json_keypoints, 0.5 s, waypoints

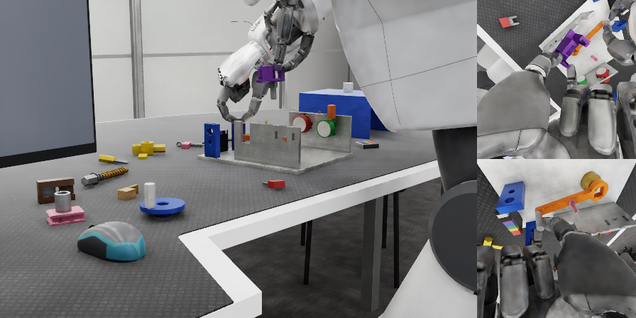R 453 12 82, 1 -1 -100, -73 -69 -1, 9, tips -47 -88 192, -45 -103 192, -28 -79 94, -8 -80 88, 11 -86 81. L 315 42 200, 35 17 -92, 25 -96 -9, 14, tips -46 87 187, -46 113 190, -26 85 90, -5 87 85, 13 92 75. Camera -397 926 251, 67 -72 -20, -73 -68 0
{"right": {"points": [451.3, 12.8, 202.1, 463.3, 21.8, 82.2, 442.6, 2.2, 82.0], "thumb": [-46.7, -87.8, 191.6], "index": [-45.3, -103.2, 191.6], "middle": [-28.1, -78.8, 94.3], "ring": [-7.5, -80.3, 88.3], "little": [11.3, -86.3, 80.9]}, "left": {"points": [273.2, 20.8, 310.3, 319.1, 25.1, 198.2, 310.4, 58.1, 201.1], "thumb": [-45.8, 87.2, 187.3], "index": [-46.1, 112.7, 189.5], "middle": [-26.5, 84.6, 90.3], "ring": [-5.0, 87.1, 84.7], "little": [12.7, 92.3, 75.1]}}

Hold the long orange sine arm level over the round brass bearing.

{"right": {"points": [451.3, 12.8, 202.1, 460.2, 18.9, 82.2, 445.6, 5.2, 82.1], "index": [-45.3, -103.1, 191.6], "middle": [-28.1, -78.7, 94.4]}, "left": {"points": [270.7, -15.4, 262.0, 328.1, -10.9, 156.3, 323.3, 8.5, 156.4], "thumb": [-45.9, 86.8, 187.5], "index": [-45.9, 112.0, 189.3]}}
